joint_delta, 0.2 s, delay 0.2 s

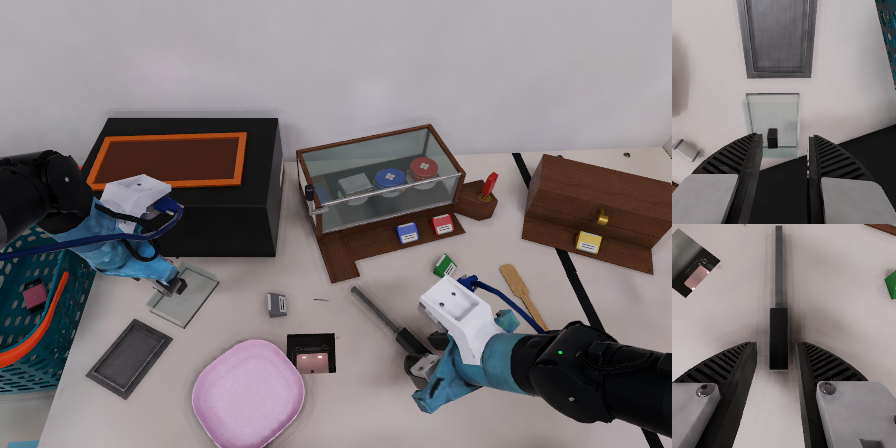R joints 36 71 -22 -1 13 1, 218 -123 182, 44 34 -83, 61 -79 0, 33. L joints -3 92 -64 -7 56 31, 330 254 223, 17 -11 -98, 50 86 -1, 38. Camera -15 15 752, 63 -4 -77, -6 -100 0

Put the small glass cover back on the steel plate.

R504482482464491538501 L454562510511424451499
